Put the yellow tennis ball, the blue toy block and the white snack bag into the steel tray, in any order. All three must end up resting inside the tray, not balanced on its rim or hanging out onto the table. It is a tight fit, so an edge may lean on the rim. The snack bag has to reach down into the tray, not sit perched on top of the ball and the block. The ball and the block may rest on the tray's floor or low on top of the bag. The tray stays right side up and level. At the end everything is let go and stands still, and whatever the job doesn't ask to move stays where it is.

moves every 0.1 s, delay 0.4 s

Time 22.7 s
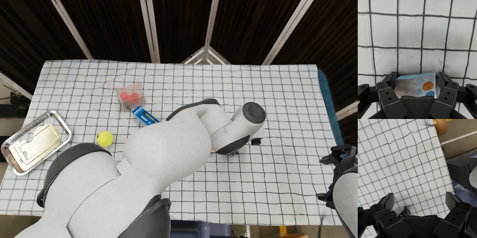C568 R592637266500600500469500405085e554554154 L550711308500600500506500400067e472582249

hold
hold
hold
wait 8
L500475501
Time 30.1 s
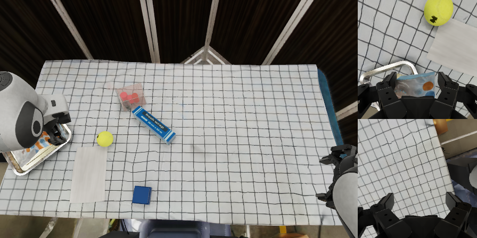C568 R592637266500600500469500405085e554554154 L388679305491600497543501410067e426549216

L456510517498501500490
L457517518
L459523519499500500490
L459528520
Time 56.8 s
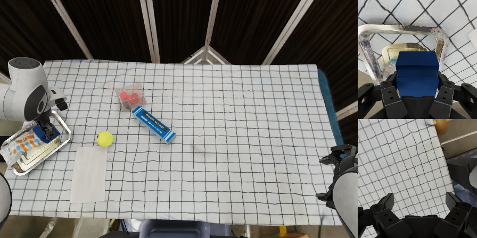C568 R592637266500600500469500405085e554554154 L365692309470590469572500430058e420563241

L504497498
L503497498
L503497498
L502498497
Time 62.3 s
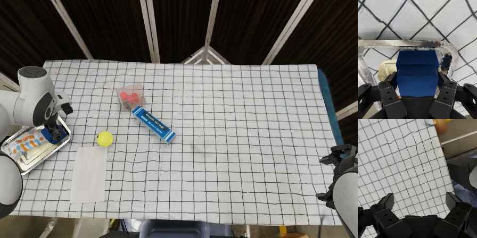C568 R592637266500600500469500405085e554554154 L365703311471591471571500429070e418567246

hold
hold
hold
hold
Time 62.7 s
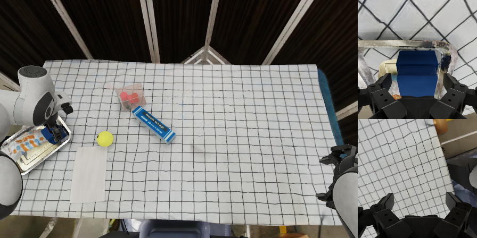C568 R592637266500600500469500405085e554554154 L365702311471591471571500429085e418567246

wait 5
L500476500
L501452500
L506434499501497499500
L511424499503494497500
L527440497505490495500
L541462495506486492500
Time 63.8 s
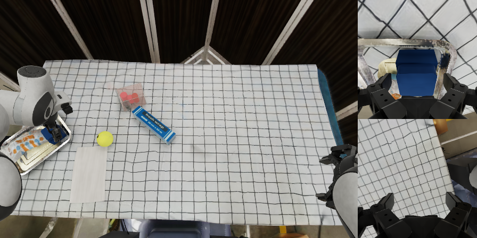C568 R592637266500600500469500405085e554554154 L365701310471591471571500429085e419566245

L548483494506485491500
L554497493506484491500
L556502494507483492500
L553502496507483492500
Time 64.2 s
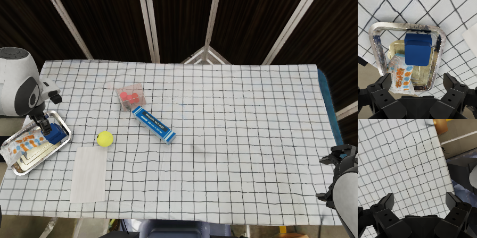C568 R592637266500600500469500405085e554554154 L367680311472592472575503434085e421558235

L554501497508483492500
L554501499510482493500
L551501499510483493500
L552503499511483494500
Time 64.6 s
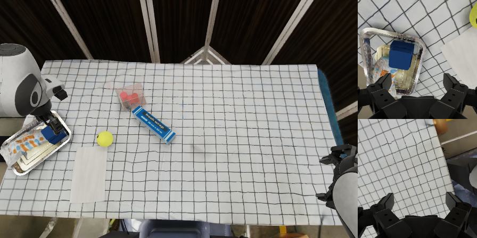C568 R592637266500600500469500405085e554554154 L380677309481595474585502447085e424554229

L553505498511483494500
L550505499511483494500
L550510498511483494500
L547514499511483495500
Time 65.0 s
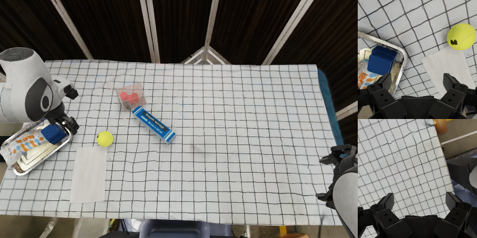C568 R592637266500600500469500405085e554554154 L394677308489597478593502462085e427552224

L543516500510484495500
L533513500508488496500
L524514502507489496500
L517514504506490497500
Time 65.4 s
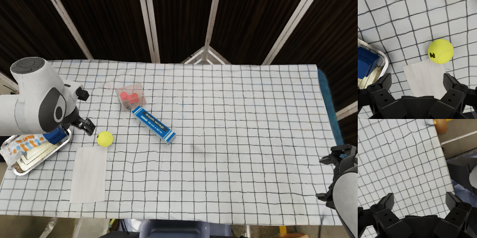C568 R592637266500600500469500405085e554554154 L408680307494599486597502478085e429550220

L513515505506491497500
L512515506505492497500
L511515506505493497500
L511514507504493497500
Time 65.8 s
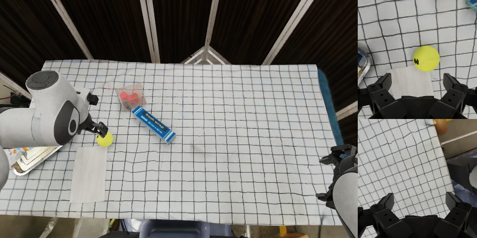C568 R592637266500600500469500405085e554554154 L416684306496600492599503489085e431549218

L510514508504494497500
L510515509504494497500
L510516510503495497500
L509515510503495497500
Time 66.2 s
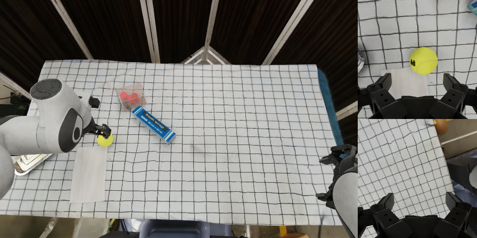C568 R592637266500600500469500405085e554554154 L418687305497600496600503496085e431549218

L507513510502496497500
L506511511502497497500
L505509511501498498500
L505508511501498498500
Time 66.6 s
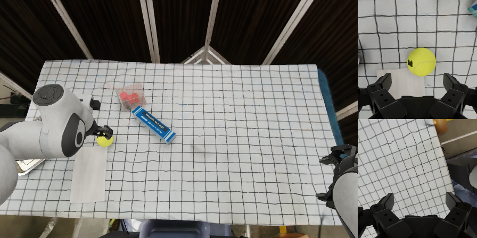C568 R592637266500600500469500405085e554554154 L419689304498600498600502500085e431550219

L505508511501498498500
L504508510
L502506509
L500503508
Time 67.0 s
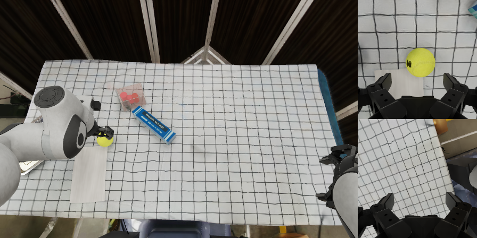C568 R592637266500600500469500405085e554554154 L420690304498600499600502502085e431550219

L499500506
L499498504
L499498501
L499498498
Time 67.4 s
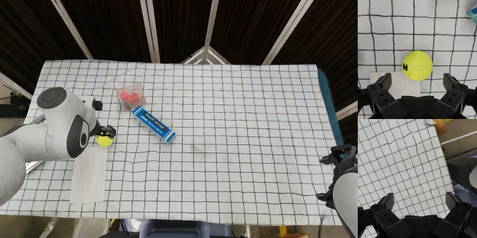C568 R592637266500600500469500405085e554554154 L421693306500600499600500504085e431551222

L499498497
L499499497
L499499497
L499499497
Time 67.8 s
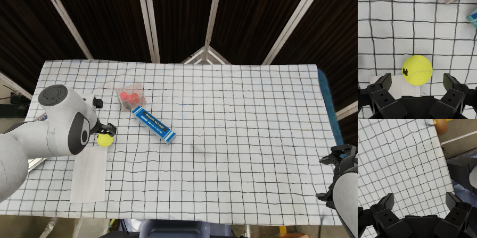C568 R592637266500600500469500405085e554554154 L421693308500600500600500504085e431551223

L500499497
L500499497
L500498497
L500498498
L500498498
L500498499
L500498499
L501509498
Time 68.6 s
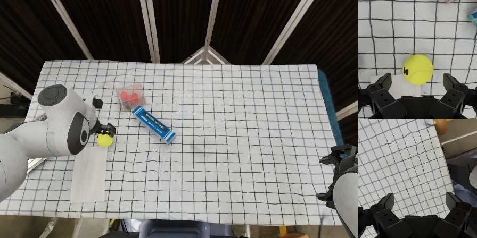C568 R592637266500600500469500405085e554554154 L421693307500600499600500503085e431551223

L501518497
L501522497
L501527498
L500529501
L500528502
L499526503
L499523504
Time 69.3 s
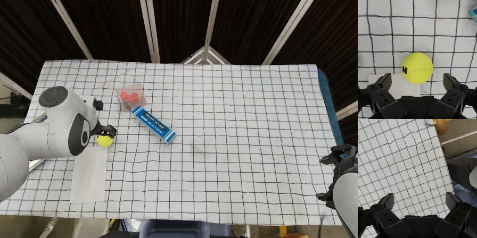C568 R592637266500600500469500405085e554554154 L421695306500600498600500503085e431552224

L499519504
L499517505
L499516505
L499517506
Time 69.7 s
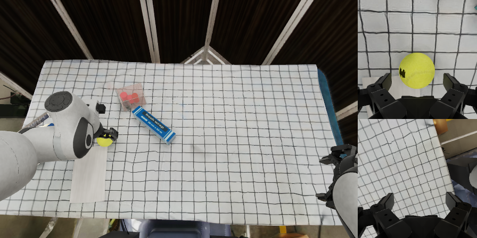C568 R592637266500600500469500405085e554554154 L422700305500600498600500503085e431553228

L499515506
L499513506
L499511506
L499509506
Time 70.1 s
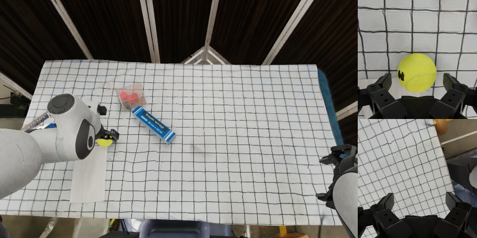C568 R592637266500600500469500405085e554554154 L421703305500600498600500503085e431555230

L500508505
L500506504
L500503504
L500501503
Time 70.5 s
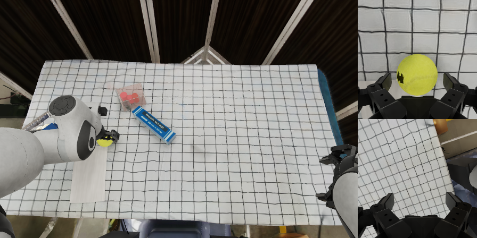C568 R592637266500600500469500405085e554554154 L421705305500600499600500503085e431555232

L500499503
hold
hold
hold
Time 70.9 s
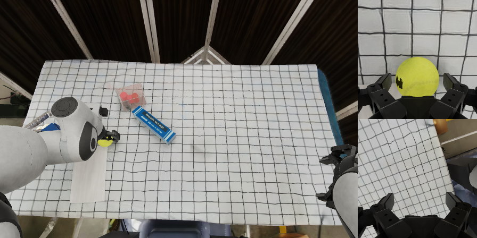C568 R592637266500600500469500405085e554554154 L421707306500600499600500503085e431556234

L500499498
L500499498
L500499498
L500499498
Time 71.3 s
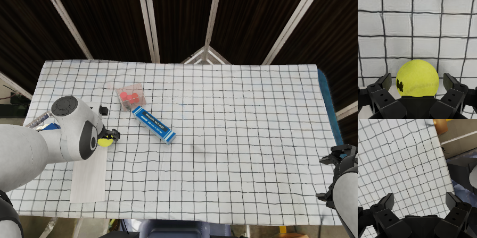C568 R592637266500600500469500405085e554554154 L421707307500600500600500503085e431557234

L500499498
L500499498
L500499498500500500460
L500499498500500500460
L500499498500500500460
L500499498500500500460
L500500498500500500460
L500500498500500500460
L500500498500500500460
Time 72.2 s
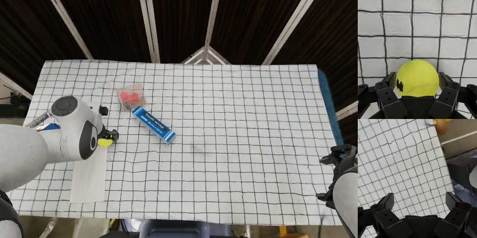C568 R592637266500600500469500405085e554554154 L421707307500600500600500503065e431557234

L500500498
hold
hold
hold
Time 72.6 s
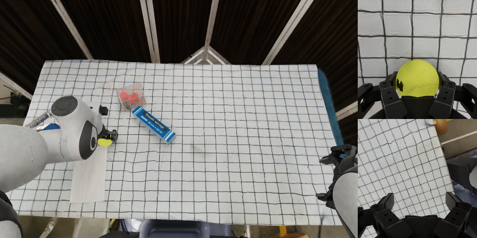C568 R592637266500600500469500405085e554554154 L421707307500600500600500503061e431557234

hold
hold
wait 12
L500477501
L500455501
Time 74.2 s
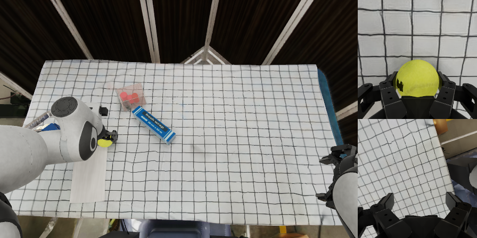C568 R592637266500600500469500405085e554554154 L421707306500600500600500503061e431556233

L497434502
L494418504501498500490
L476421509501497501490
L460431514501496501490
L449453517500495502490
L443471521499496502490
L443484523499496503490
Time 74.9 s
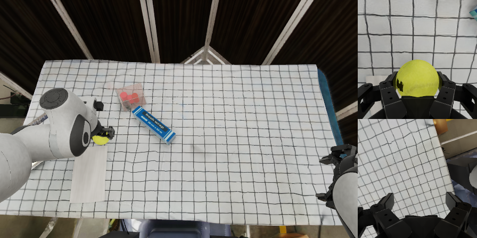C568 R592637266500600500469500405085e554554154 L421693306501600499600499504061e431551223

L445491525498497503490
L446496527498497503490
L446500529498497502490
L445502530497496502490
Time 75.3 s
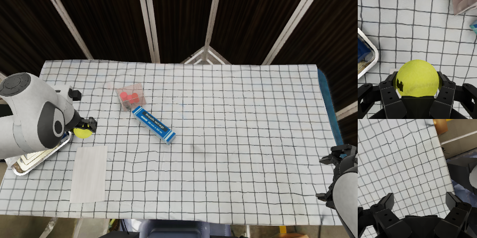C568 R592637266500600500469500405085e554554154 L409678308502600501600498509061e429548213

L445502531497496502490
L445502531498496501490
L446503532498496501490
L445504531498496501490
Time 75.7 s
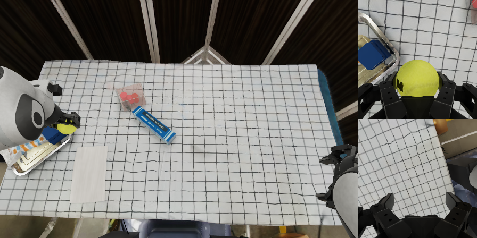C568 R592637266500600500469500405085e554554154 L395676311501600502599499513061e427549216

L445505530498496501490
L446510530498496501490
L447515530498496500490
L451518528498496500490
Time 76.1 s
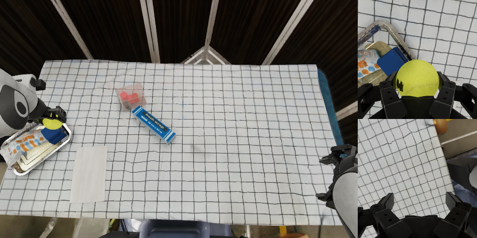C568 R592637266500600500469500405085e554554154 L381676315500600501599499517061e423552223

L461515525498497501490
L470518522498498501490
L478518520
L483518518499498501490
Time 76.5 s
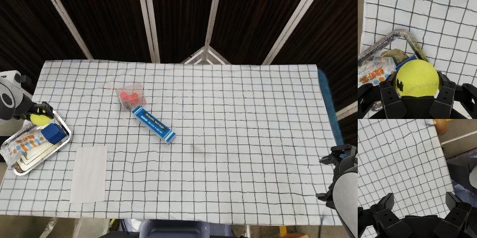C568 R592637266500600500469500405085e554554154 L367679319501600502598499521061e419556230

L483517517
L483515516
L483512516
L484511517500499501490
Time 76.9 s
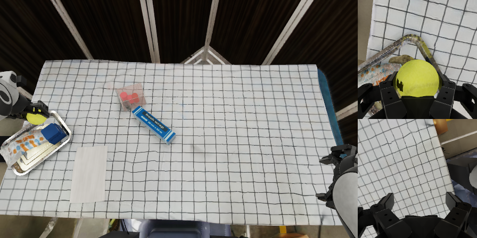C568 R592637266500600500469500405085e554554154 L360684321501600500597499523061e416560236

L485510517
L485510517
L485509517500499502490
L487507516
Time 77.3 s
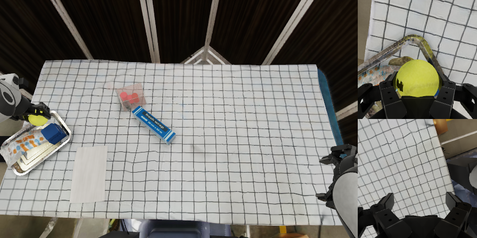C568 R592637266500600500469500405085e554554154 L359689321501600499597499525061e415563239

L488505516
L489503516
L489501516
L489501515
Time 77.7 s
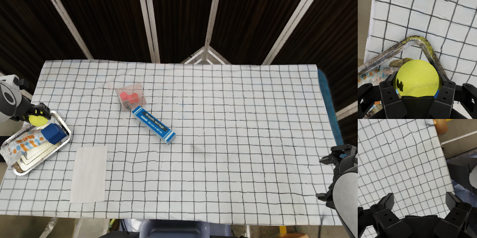C568 R592637266500600500469500405085e554554154 L358691322502600499597499525061e414564241

L489501515
L490501514
L492501511
L495500507
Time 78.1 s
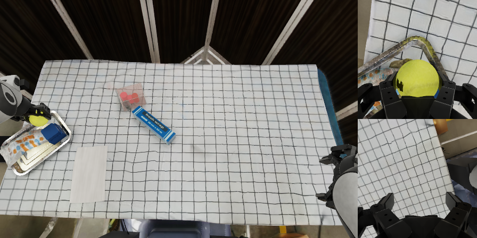C568 R592637266500600500469500405085e554554154 L357692322501600499597499525061e413565242

L498499503
L500498499
L502497497
L502497496
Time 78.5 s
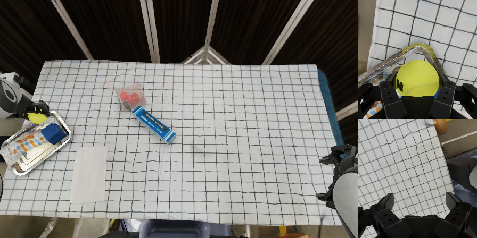C568 R592637266500600500469500405085e554554154 L355692325500600499597500525061e413567243

L502497497
L503497497
L503497497
L503497497
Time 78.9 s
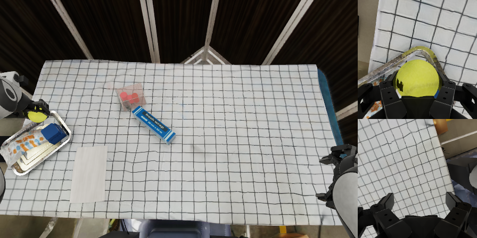C568 R592637266500600500469500405085e554554154 L354693327499600500597501526061e412568244

L502497497
L502497498
L502497498
L502498498
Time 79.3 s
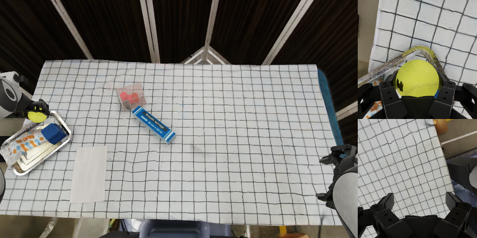C568 R592637266500600500469500405085e554554154 L354693326500600499597500526061e412568244

L502499498
L501500498
L501501498
L501501497
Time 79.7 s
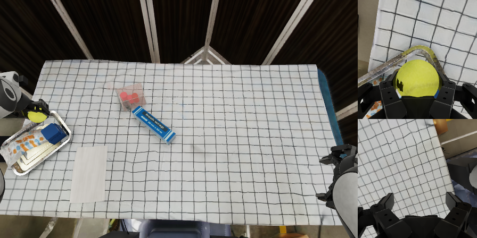C568 R592637266500600500469500405085e554554154 L354692326500600499597500526061e412567244

L502512497
L502520497
L501521499
L499524502
L497525506
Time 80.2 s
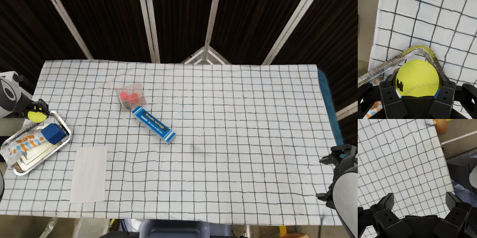C568 R592637266500600500469500405085e554554154 L355692326500600499597500526061e412567244

L496526508
L496525509
L496523510
L497520510
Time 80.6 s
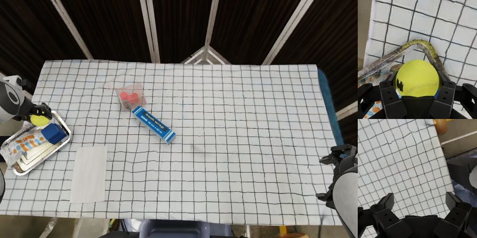C568 R592637266500600500469500405085e554554154 L356695323501600498597500526061e412567244

L497518511503500500490
L497518511503500500490
L497519511503500500490
L496517511
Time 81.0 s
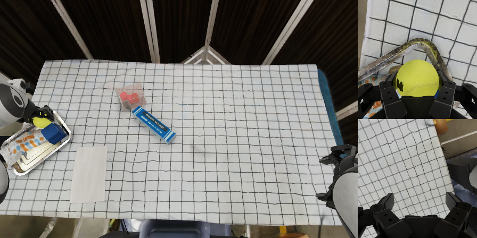C568 R592637266500600500469500405085e554554154 L356700323500600497597501526061e412569246

L496515510
L496513510
L496511511503500499490
L496511511503500499490
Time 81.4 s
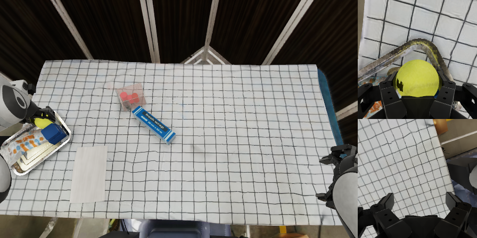C568 R592637266500600500469500405085e554554154 L356702323500600497597501526061e412570247

L496511511503501499490
L496510509
L495508508
L495504506
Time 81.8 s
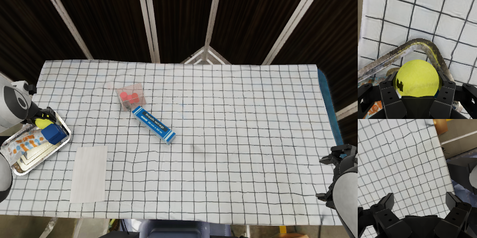C568 R592637266500600500469500405085e554554154 L356703323500600497596501527061e412571247

L496500505
L499498503
L501497501
L502498499
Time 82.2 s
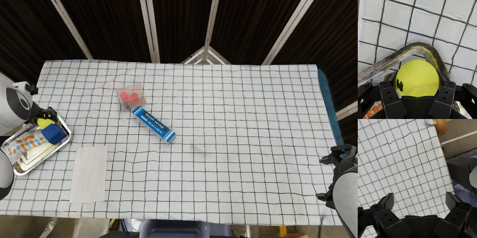C568 R592637266500600500469500405085e554554154 L356706324500600499596500526061e411572249

L503499498
L502499497
L502499497
L502499497
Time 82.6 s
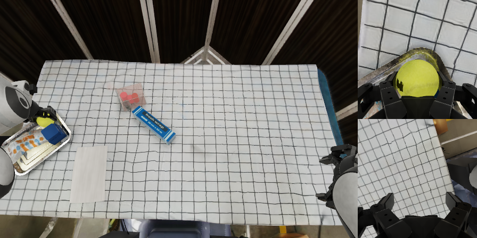C568 R592637266500600500469500405085e554554154 L354706326500600500597500525061e410573249

L502499497
L502499497
L502499498
L501499498
L501498498
L501498499500499500524
L501498499500500501524
L501498499500500501524
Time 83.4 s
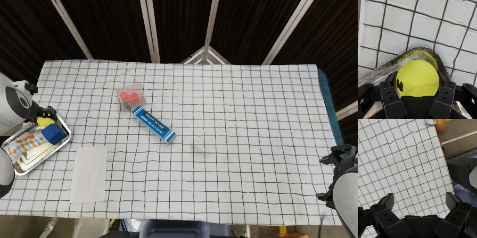C568 R592637266500600500469500405085e554554154 L355706326500600500597500525061e410573249

L501498499500500501519
L500498498500500501506
L500498498
L499499497
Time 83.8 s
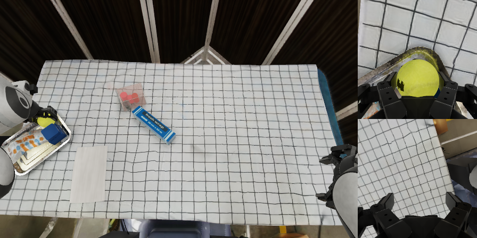C568 R592637266500600500469500405085e554554154 L355706326500600500597500525072e410573249

L499499497
L500500497
hold
hold
